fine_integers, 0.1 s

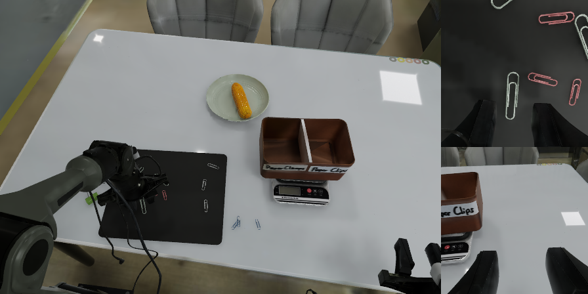R 191 -289 177, 95 0 -32, 1 -100 3, 36. L 241 274 36, 1 -2 -100, 48 -88 2, 26. Camera 4 35 733, 52 9 -85, 18 -98 0
19126,-28912,17679,25384,442,18232,3572,24086,27440,3616,30209,7722,27,2562

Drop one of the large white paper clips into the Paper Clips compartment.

19127,-28908,17686,25374,465,18237,3588,23998,27345,3322,30263,7731,-181,2552
